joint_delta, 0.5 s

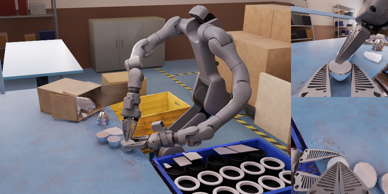R joints -5 6 -81 -61 80 -56 -20, 527 264 63, 29 40 -87, 81 -58 0, 0. L joints 90 43 4 -81 -35 -18 -35, 518 268 41, 79 -56 -25, -58 -82 0, 71. Camera 968 1747 857, -32 -88 -34, -94 34 0

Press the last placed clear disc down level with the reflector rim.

R500500497502497503506500 L500500500500500500501495
